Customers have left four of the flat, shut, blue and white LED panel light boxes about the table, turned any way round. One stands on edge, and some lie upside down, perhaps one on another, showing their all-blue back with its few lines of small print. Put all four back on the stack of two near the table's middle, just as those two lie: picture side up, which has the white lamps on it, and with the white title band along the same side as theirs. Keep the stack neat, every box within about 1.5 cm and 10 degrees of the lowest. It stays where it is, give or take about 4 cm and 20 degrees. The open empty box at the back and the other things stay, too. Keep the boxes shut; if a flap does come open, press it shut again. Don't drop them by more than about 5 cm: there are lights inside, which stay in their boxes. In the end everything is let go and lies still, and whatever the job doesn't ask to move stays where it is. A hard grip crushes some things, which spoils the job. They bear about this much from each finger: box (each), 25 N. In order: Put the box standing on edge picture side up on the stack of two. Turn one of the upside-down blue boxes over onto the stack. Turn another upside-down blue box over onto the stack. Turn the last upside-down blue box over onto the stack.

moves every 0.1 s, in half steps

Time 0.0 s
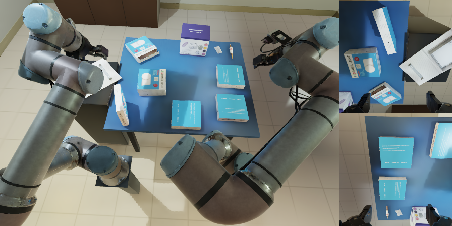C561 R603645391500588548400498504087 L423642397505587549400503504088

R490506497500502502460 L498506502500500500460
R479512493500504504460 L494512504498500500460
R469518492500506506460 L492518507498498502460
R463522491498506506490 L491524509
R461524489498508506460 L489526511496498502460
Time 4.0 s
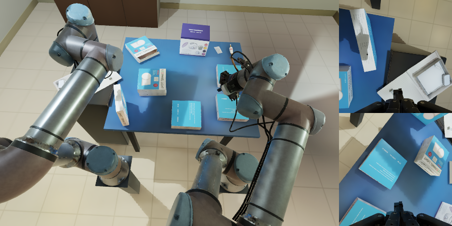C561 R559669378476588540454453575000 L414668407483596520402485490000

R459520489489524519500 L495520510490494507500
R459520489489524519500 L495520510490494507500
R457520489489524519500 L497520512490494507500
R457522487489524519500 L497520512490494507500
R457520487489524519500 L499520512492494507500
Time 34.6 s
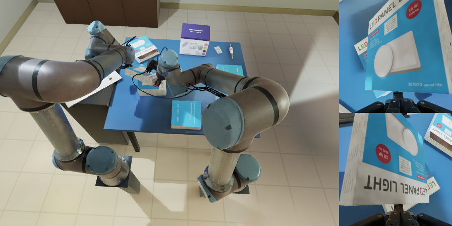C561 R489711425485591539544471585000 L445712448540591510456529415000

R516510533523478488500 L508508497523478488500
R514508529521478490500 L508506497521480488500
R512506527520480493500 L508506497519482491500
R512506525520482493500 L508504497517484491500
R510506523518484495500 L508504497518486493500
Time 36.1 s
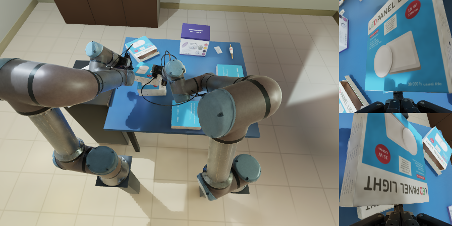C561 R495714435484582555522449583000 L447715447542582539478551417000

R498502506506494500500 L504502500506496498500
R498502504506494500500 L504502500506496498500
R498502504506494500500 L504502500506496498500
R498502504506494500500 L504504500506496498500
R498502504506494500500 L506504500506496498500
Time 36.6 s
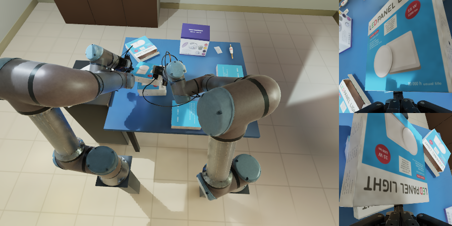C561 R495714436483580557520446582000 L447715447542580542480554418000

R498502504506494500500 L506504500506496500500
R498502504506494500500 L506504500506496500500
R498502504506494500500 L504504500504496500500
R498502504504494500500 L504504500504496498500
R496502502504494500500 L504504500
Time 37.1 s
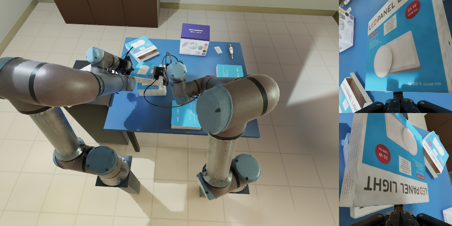C561 R496715437482579559517444581000 L447715447541579545482556419000

R496502500 L504502500
R496502498 L504502500
R496500498
R496500496
R496500496
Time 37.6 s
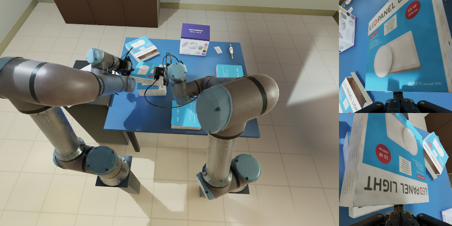C561 R496715437481578559516443580000 L447715447541578546483556419000

R496500496
R494500496
R496502502504496502500 L504502500504498500500
R498502506506494502500 L504504500508494499500
R501506514512488499500 L506508498514488499500
R503510520518484499500 L508510497518484497500
R506512526524478498500 L510514495524480496500
R508516530526476498500 L512516495526478496500
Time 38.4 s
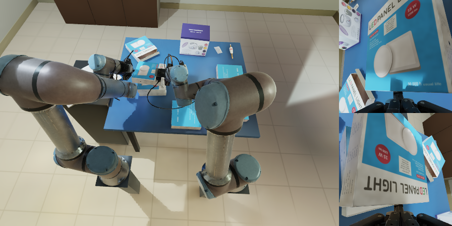C561 R497716440478574563511437577000 L448717446538574555489562423000

R506516530526476498500 L512516495526478496500
R506518528524478498500 L512516495524480496500
R504518524522480498500 L510518495522482498500
R503518520520482501500 L510518495520484499500
R501518518518484501500 L510518497518486499500
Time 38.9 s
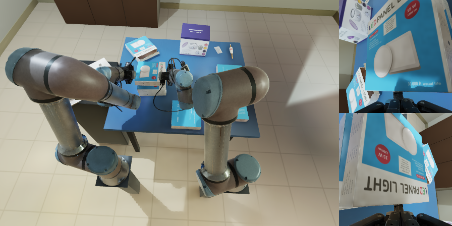C561 R498719445472566569503428570000 L449719446533567567498571430000

R501516514516486501500 L508516497516488499500
R499518510512488501500 L506516498512492499500
R498518504508492499500 L506516498508494499500
R496518500504494500500 L504518500
R496518498 L504518500
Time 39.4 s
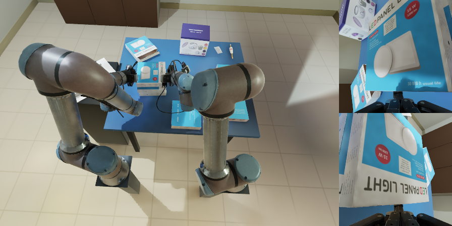C561 R499721447469562572499424565000 L449722445530563572501575434000

R496516498 L502516500
R496514498 L502514500
R496514498 L502514500
R496512498502498502500 L502512500
R496510498 L502512500
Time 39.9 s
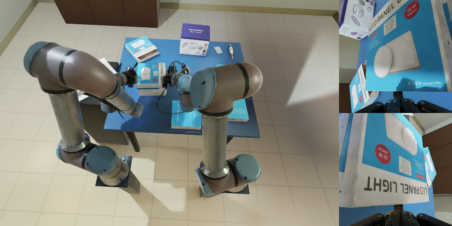C561 R499724447468562572499424565000 L449724445529562572501576435000

R496510496 L502510500502498500500
R496510496 L502510502
R496508496 L502508502
R496508496 L502508502
R496508496 L502508500
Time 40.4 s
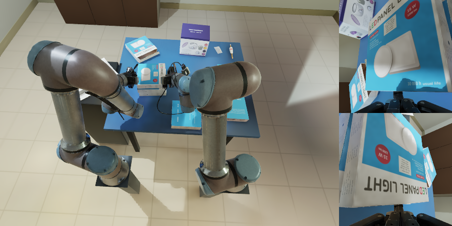C561 R499725447468561572499424565000 L449725445529562573502576435000

R496508496 L502508500
R496508496500496500500 L502508500
R496508496 L502508500
R496508496 L502508502
R496508496 L502508502
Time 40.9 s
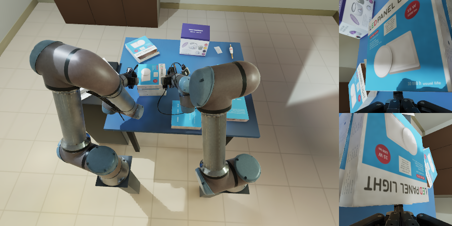C561 R499726447467561572498424565000 L449727445529562573502576435000

R496506496 L502508502
R496504496 L502506500
R496502496 L502504500
R496502496
R496502496
R496502496
R496502496
R496500496
R508500495 L490502501
R520500497 L478502500
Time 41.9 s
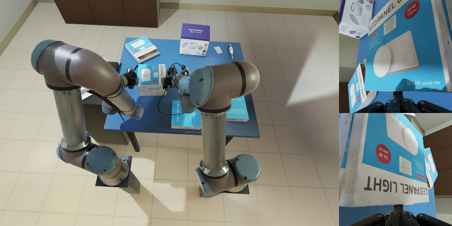C561 R499727447467561572498424565000 L449727445529562573502576435000

R526500496 L472502500
R526462496 L476466500
R522424496 L486430501
R529404490 L508406495
R537394485 L527396490
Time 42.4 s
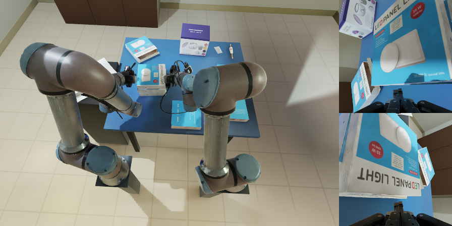C561 R503721447467561571498424565000 L447721445529562573502576435000

R566392473498500502500 L561390480498500498500
R594390461494498502500 L592390471494500498500
R590410464490498505500 L588410470490502497500
R580430466486498505500 L578430472486502497500
R562450472484498505500 L563448480486502497500
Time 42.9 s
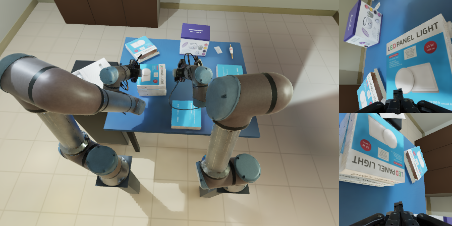C561 R515706443465563569498426567000 L458707441530564570502573432000

R550462476482498505500 L551462482484502497500
R545468479482498505500 L545468485484502497500
R541472479482498505500 L543472487484502495500
R541472481484498505500 L541472487484502495500
R541476481482498505500 L543478487482504495500
